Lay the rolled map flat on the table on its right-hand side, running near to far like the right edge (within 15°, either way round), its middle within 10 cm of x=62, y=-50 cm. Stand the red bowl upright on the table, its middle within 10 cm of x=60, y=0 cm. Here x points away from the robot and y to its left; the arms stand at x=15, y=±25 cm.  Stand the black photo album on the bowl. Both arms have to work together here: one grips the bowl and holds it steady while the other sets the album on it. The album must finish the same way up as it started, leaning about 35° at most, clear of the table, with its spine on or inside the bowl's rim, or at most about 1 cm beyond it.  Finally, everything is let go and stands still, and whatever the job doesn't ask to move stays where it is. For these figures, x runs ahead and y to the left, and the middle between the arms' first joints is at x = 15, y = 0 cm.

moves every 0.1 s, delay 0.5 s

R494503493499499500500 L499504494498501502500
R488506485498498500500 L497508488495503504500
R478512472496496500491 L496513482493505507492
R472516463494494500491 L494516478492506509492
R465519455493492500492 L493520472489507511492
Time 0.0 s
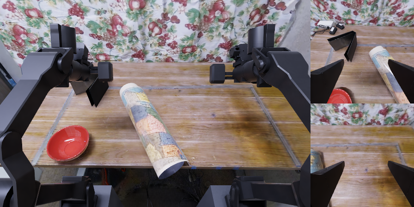C546 R566593378499568574600500500087 L443591380500566576600499501086

R462521451492492500500 L492521468488508512500
R460521449492492501490 L491524464486509514488
R461521449492492501500 L490527462486509515500
R461521449492492500490 L489528461485509515488
R460522449492492500500 L490528461485510515500
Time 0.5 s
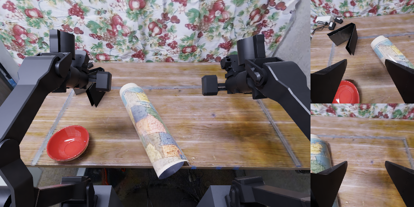C546 R556598366494572569600501508075 L441596372498573568599508494075

R460521449492492501489 L490527461485510515487
R461521449492493501500 L489527461485510516500
R460521449492493500489 L490528462485510515487
R460520449492492500500 L489529463486509515500
R460522450492492501488 L491532472489507511493
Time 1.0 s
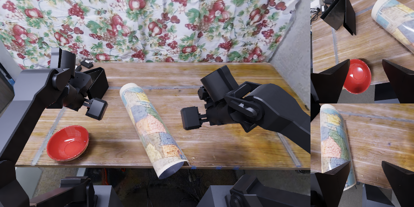C546 R536608341485581557597502523057 L437608354489586550593527474058

R461523451492492501500 L492533481492505508500
R469532464494494500494 L494531489495503506500
R477540477496496500500 L495528493496503504500
R488537492 L496523497498502502500
R494529499 L497519500
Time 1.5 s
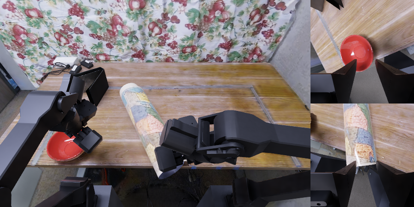C546 R516618315479588543594505535040 L432622335473591531577540450038

R498514502 L500510501
R500505501 L500503500
hold
hold
R497506507 L498507502
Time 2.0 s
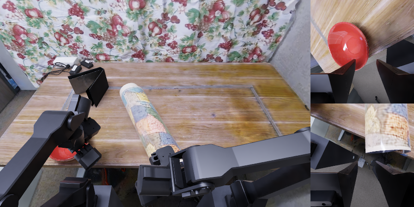C546 R505635302476590535590508542033 L429636330468591525571541443040

R494512513500498500500 L496514504
R492519515 L494521506
R492523513 L493523507
R493524511 L493523506
R493521509 L494519506
R496512505500500500467 L497511503500500500460
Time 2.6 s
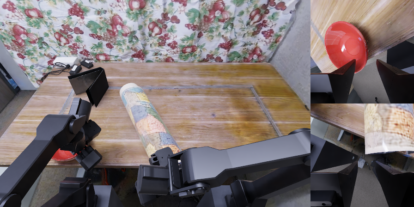C546 R504638304476590535591508542033 L429640330468591526571541444040

R499503502500500500467 L499504501500500500460
R500499500500500500481 L500500499500500500475
R500500499500500500495 L500500499500500500494
R499500500500500500495 L500500501500500500494
R500500500500500500495 L500500501500500500494
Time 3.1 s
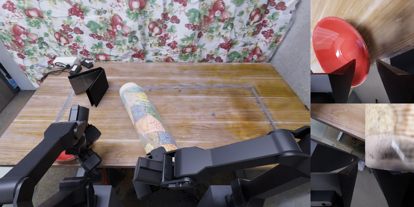C546 R501649310475591534590508543026 L425650333468591526571541444032

hold
hold
hold
hold
R508494503 L502490501
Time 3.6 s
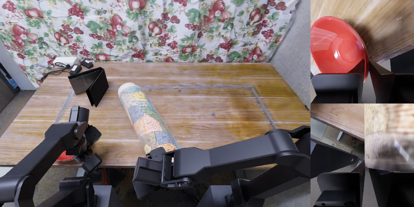C546 R500649310475591534590508543005 L425651333468591525571541443006

R516488507500502500495 L504482502
R534492514500506500495 L513476508500504500494
R548498520500509500495 L521474513500507500494
R557502524501511499495 L532478521500513500494
R558501524501511499495 L539484525500518500494
R559501523500510500495 L546493529500523500494
R559501523500510500495 L549497532500525500494
R559501523500510499495 L550500532500526500494
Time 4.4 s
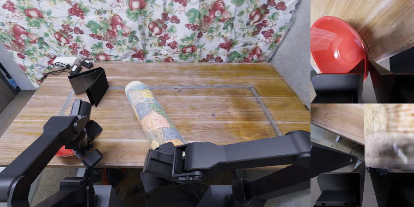C546 R510646314476591535592509539005 L429644335469591526569541441006

R559500524501510499495 L550500533500526500494
R559500523501510499495 L550500532500526500494
R560500523500510499495 L550500532500526500494
R560500523500510499495 L550499533501526500494
R560499523501510499495 L551499533501526501494
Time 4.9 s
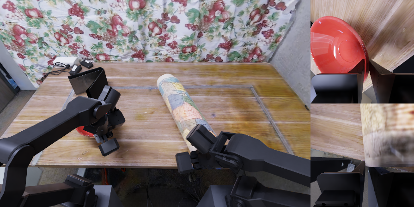C546 R538646325483591539597509521005 L450638349480591535545541420006

R559499522500509500495 L549502531500525501494
R560498523500510500495 L547505530500524500494
R560499523500510500495 L539509526500519500494
R559499522500511500495 L533513522500514500494
R551499519500509499495 L522518513500508500494
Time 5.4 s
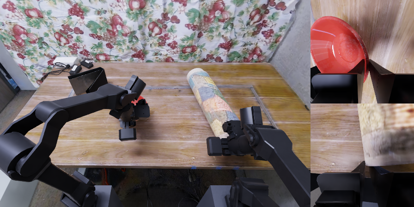C546 R567646336490590542599510503005 L475639365498592540505540409006

R543499516500508499495 L513520508501504500494
R529505511500505500495 L505517504
R519509507 L502514502
R508507503500500500524 L500507500500500500523
R503503501500500500524 L500502500500500500523
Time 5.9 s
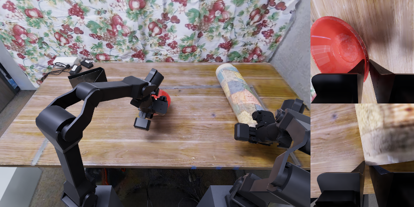C546 R595646348497590543598511485005 L494644378510592538475540412006

R500501500500500500520 L500500500500500500520
hold
hold
hold
hold
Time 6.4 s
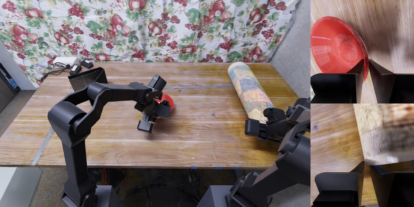C546 R606648352499590543597511479019 L497651380512592538473540412018

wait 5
R500491495 L499491497
R500482491 L498482494
R495467487 L495467490500499500500
R490458485502499500500 L493456487
R468469503507498503500 L479457497499490495500
R449485523511497504500 L467463509498482491500
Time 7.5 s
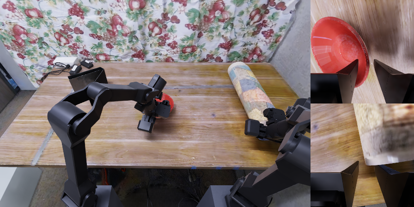C546 R606648352499590543597511479028 L496650379512592539473540412029

R439495533513497506500 L455474521498474487505
R440495534513497505500 L451480527498471486505
R441496533513497505500 L448487532498469485507
R441496534513497505500 L447489534498469484500
R441497533513498505505 L447491534498468484507
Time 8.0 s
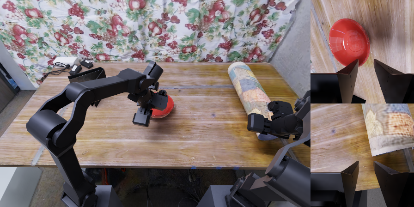C546 R598634350497587548598513483028 L491633377512591539482541410029

R441495534513497505505 L447490534498468484505
R441495533513497505505 L448490534498468484507
R442495534513497505500 L447490534498468483500
R441496534513497505500 L448491534498469484507
R442496534512498505500 L448491534498469484500
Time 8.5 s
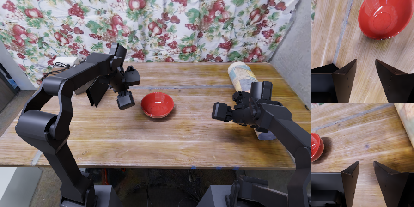C546 R568632367487574566597524492029 L465625392513589543540535415037

R447500531511498504500 L454495531498472486506
R453504530511498504500 L457497528498475487500
R473514520506499502500 L473506519499484492500
R488519512 L487514511500492495500
R498514505 L497512505500497498500
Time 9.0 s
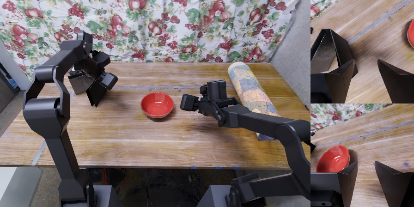C546 R539631384479557579595531504033 L439620409511588547586515451046

R500505502 L499505502
R501500500
hold
hold
hold
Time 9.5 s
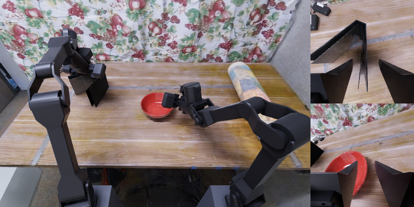C546 R524636394475547584594533510033 L424623420510587548598500480049

hold
R497505507 L502507505
R494511514 L502515510
R491517516 L503522514
R490521515 L504525515
R491521512 L503523515
R492519510 L503521513
R495511505500501500467 L501511507500500500471
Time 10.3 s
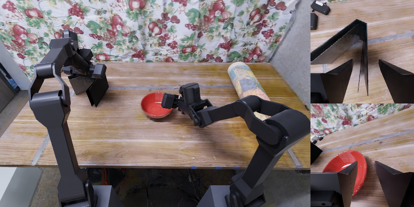C546 R523639396475547584594533509033 L424625421510587549598500480049

R498503502500501500467 L501504502500500500471
R500500500500501500481 L500500500500499500482
R500500500500500500493
R499500500500500500493
R500500500500500500493
